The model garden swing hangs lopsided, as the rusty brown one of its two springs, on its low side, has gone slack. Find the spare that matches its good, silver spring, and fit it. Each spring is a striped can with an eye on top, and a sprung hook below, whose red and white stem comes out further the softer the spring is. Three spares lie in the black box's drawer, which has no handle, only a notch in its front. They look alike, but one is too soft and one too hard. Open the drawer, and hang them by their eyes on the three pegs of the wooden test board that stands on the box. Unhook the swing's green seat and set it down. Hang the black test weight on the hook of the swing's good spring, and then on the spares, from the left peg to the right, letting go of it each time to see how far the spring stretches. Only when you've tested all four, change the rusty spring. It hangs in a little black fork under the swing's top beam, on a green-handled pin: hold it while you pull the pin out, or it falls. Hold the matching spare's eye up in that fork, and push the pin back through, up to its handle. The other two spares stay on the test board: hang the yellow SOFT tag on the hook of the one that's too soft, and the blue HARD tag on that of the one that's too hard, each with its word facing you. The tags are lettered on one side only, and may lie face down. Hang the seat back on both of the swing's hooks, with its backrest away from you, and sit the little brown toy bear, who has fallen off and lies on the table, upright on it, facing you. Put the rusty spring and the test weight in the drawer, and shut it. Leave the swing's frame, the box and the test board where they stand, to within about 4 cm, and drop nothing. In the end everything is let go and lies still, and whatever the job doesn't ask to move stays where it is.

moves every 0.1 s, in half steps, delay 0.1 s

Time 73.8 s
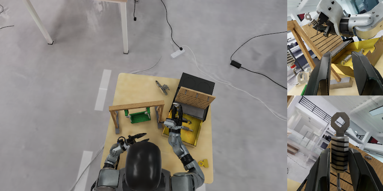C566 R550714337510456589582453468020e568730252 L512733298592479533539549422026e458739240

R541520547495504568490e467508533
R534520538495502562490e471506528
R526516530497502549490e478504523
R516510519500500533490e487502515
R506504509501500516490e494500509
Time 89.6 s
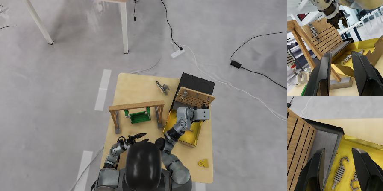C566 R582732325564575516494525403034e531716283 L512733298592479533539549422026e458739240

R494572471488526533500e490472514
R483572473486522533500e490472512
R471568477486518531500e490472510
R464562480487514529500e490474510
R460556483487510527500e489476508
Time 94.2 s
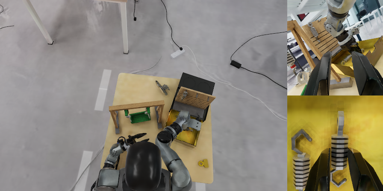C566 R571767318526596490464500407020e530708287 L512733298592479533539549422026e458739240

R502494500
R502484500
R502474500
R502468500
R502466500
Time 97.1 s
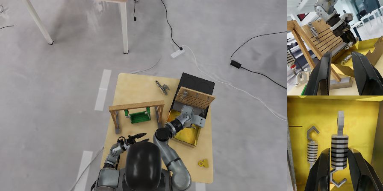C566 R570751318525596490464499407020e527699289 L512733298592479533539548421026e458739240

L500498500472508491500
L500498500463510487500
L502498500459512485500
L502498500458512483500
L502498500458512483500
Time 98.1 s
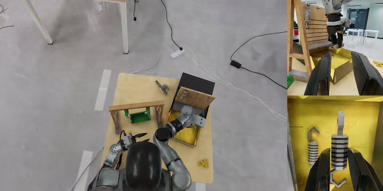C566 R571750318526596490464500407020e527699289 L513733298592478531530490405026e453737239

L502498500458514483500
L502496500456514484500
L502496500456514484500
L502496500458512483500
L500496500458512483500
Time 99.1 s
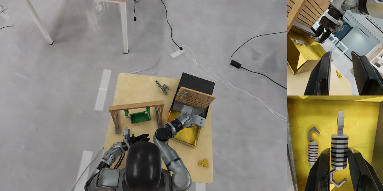C566 R571750318526596490464500407020e527699289 L514734298592475529503430429026e450736242

L498496502465512486500
L496500503472508491500
L496500503480506494500
L496500503489502496500
L495500505
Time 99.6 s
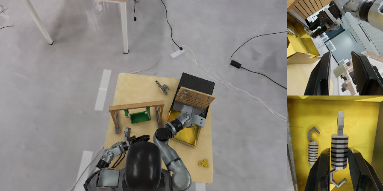C566 R571750318526596490464500407020e527699289 L515734297592473527492416446026e449736244

L495500505
L495500505
L495500505
L495500505
L497500505
hold
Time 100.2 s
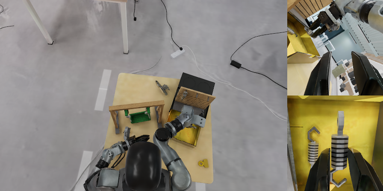C566 R571750318526596490464500407020e527699289 L514734298592473528491416447026e449736245

hold
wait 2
R504498499499498496490e498502500
R513494495495492487490e493506495
R525488491491480471490e486514490
R534482487484470458490e477522484
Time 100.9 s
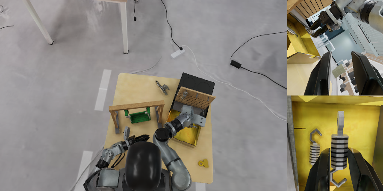C566 R572749318531595490467501405020e526700289 L514734298592473528492416447026e449736245

R539470489480460447490e472528479
R535456493479454441490e467530474
R526444499476448439490e463530468
R515436505477448441490e463528464
R501434506477448445490e464526462
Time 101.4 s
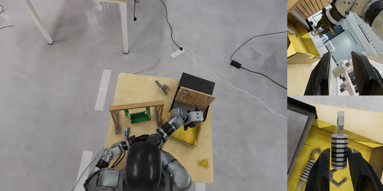C566 R577742318568573495501492400020e519705283 L514734298592473528492416447026e449736245

R487436507479450451490e464522458
R478440504480456459490e466516460
R476446501484464466490e471512463
R475458495487472474490e475510466
R478470492490480481490e483508473
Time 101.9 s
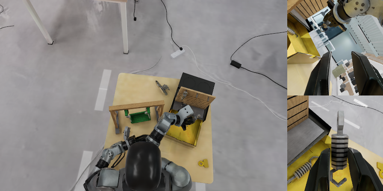C566 R572731320586549516532474409020e511709275 L514734298592473528492416447026e449736245

R488480492494490489490e489504484
R497490493495496495490e495502493
R500500492
R501502494
R501504494
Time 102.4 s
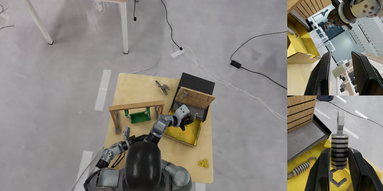C566 R570727320587544521537469413020e509710272 L514734298592473528492416447026e449736245

R501504494
R501504494
R501504494
R501504494
R501504494
R501504494
R501504494
R501502496
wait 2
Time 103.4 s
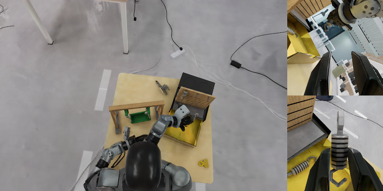C566 R569727320587544521537468413020e510710272 L514734298592473528492416447026e449736245

R504500497502502500490e500502500
R510496498504504499490e505504503
R516488499508506499490e511508506
R523478502514508497490e516512511
R527472503518508497490e523516514
R531462504521508494490e529520515
R532456506522506490490e533524514
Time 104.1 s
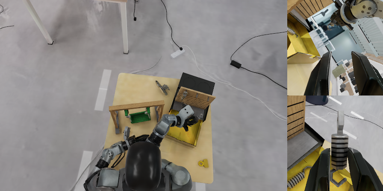C566 R575723319590540517530472409020e513713274 L514734298592473528492416447026e449736245

R528450509524502487490e539526513
R523446512523498483490e543530510
R515442515523492479490e546532508
R506444519518488476490e549534503
R494446522513482473490e553534498
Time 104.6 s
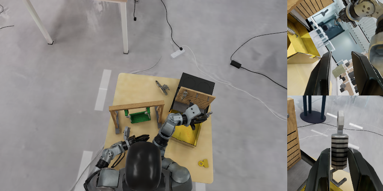C566 R583711319595523520524483404020e523720276 L514734298592473528492416447026e449736245

R482454524509476470490e553534492
R470464526502470469490e554534486
R460476526496468468490e554532482
R452488527490466467490e553528480
R446504525482466469490e550526474
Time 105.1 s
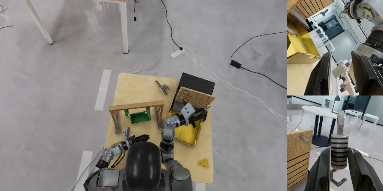C566 R579702324593497537535476410020e535727273 L514734298592473528492416447026e449736245

R444518519478466470490e548522473
R448530514476468472490e543520471
R453536509475470476490e540516472
R460536503478476480490e532512476
R469534500481482485490e527508481
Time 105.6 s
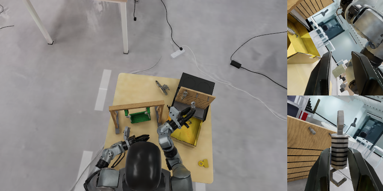C566 R566707327577484562548451427020e546732267 L514734298592473528492416447026e449736245

R481530497484488489490e519506484
R493520497489494496490e514504489
R505510495e507502495
R513504495
R517502495
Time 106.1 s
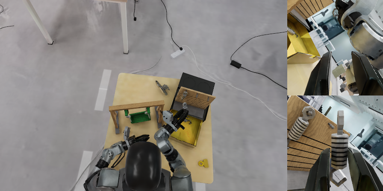C566 R559712328568484571551440438020e549733265 L514734298592473528492416447026e449736245

R517500495501506504490
R517500495501506504490
R517500495500506502490
R518500497500506502490
R518502497501506504490
R518502497501506504490
R517502495501506504490
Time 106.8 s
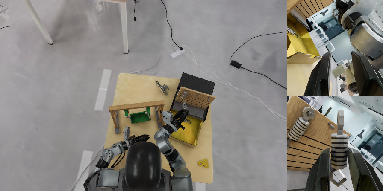C566 R559712327568484571551440438020e549733265 L514734298592473528492416447026e449736245

R519502494501506504490
R520502496501506504490
R518500497501506504490
R518500497501506504490
R518500497501506504490
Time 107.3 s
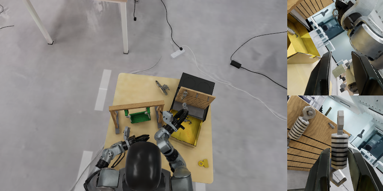C566 R559712327568484571551440438020e550733264 L514734298592473528492416447026e449736245

R520498496502508502490e502500498
R527496493504510499490e507502495
R537490489509512492490e516502489
R544482484515514483490e523504481
R545474479520514474490e530504476
R541464478524514465490e534502473
R530456476526508456490e537500471
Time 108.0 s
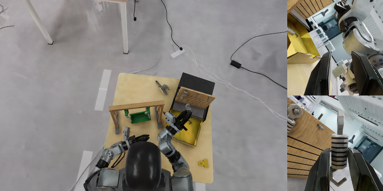C566 R564710325568470567540439432020e554734261 L514734298592473528492416447026e449736245

R516452475525502448490e540498464
R497452474525494440490e541496460
R477456476522486435490e543492459
R453468478517478430490e543488457
R433486480511470427490e541484458
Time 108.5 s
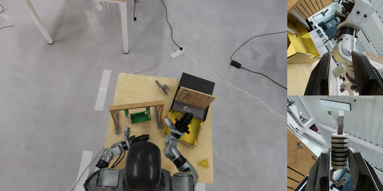C566 R561703322541436565519436425020e563733252 L514734298592473528492416447026e449736245

R419508479502462424490e540482456
R412532474494458426490e539478456
R409552468489456429490e535476461
R416568465485458434490e530476466
R427578461482460438490e527476469
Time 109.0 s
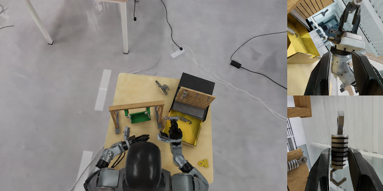C566 R540712316477434572506425434020e572728243 L514734298592473528492416447026e449736245

R444580460482466446490e521478474
R460572461484472456490e518480478
R476556470487480466490e513484483
R493534483492490479490e508490488
R506510497498498490490e505494493
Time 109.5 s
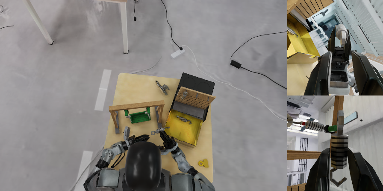C566 R527729306439460568495416446020e576724239 L514734298592473528492416447026e449736245

R513498506501504496490
R518494509504506497490
R518492509504508497490
R518490509504508499490
R518488509504508499490
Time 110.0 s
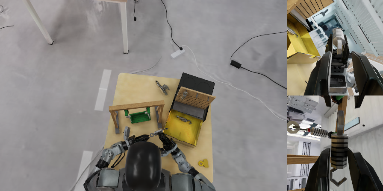C566 R526732305436463567494415448020e576724238 L514734298592473528492416447026e449736245

R518488509506508499490
R518488509506508499490
R518488511506508499490
R518488511504506499490
R520488510504506499490
